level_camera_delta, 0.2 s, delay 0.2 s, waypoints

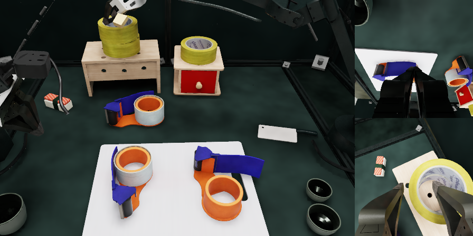R -168 276 754, -72 65 22, 29 0 96, 44. L -262 369 412, 44 90 8, -15 -1 99, 0. Camera 510, 1 63 77, 100 -2 0

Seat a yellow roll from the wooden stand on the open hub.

R493527496498500498501 L500500499501501500500
